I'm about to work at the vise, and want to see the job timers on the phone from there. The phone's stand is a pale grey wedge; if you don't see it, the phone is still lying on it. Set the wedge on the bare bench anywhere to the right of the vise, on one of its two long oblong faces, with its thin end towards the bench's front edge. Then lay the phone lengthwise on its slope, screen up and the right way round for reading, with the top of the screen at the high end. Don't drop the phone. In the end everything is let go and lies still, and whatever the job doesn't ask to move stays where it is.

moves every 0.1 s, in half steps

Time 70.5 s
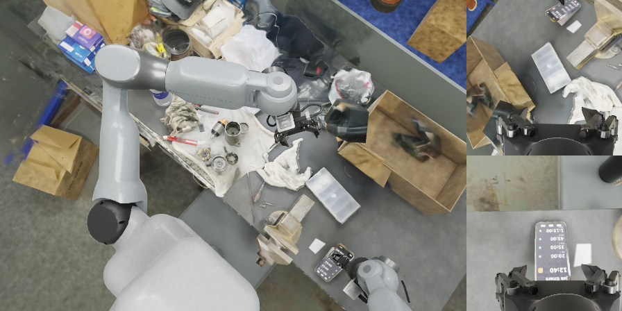C576 R597802228502600503425499566088e589655167 L555736320542590485410539481089e437668344

done
